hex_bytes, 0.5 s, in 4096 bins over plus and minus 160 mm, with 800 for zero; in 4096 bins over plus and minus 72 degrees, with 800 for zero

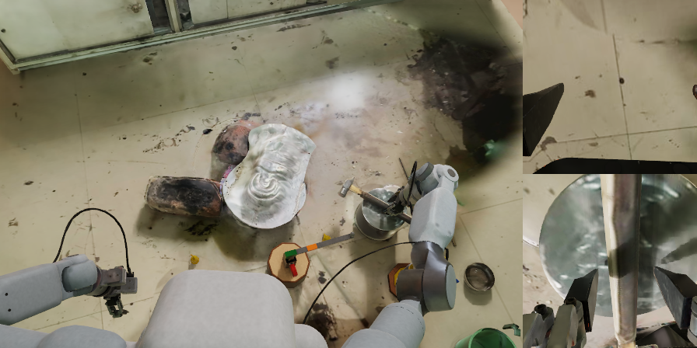R 448 1344 555, -21 97 14, -55 0 -84, 49. L -387 1342 255, 17 98 3, 12 1 -99, 101. Camera 1476, 1 89 45, 100 -2 0

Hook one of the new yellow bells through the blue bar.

7FF7FF5FC8017FF7FD81C80080080080080080000C
